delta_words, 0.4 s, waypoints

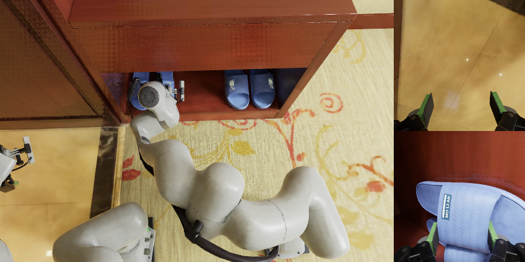R -166 941 623, -3 79 62, 3 62 -78, 71. L -607 777 193, -21 98 6, 43 15 -89, 87. Camera 1086, 0 92 40, 100 0 0

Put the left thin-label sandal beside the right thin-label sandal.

R left 3 down 7 away 4 ccw 1 close 38 L right 0 open 1
